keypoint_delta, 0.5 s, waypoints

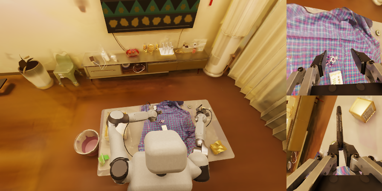R 601 1316 826, 21 64 74, 38 64 -66, 13. L 136 1238 736, 31 80 51, 91 -40 7, 50. Camera 1427, -2 78 62, 100 3 0

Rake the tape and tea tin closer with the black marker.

R514503505508510490497494506 L500500500504498500496502500
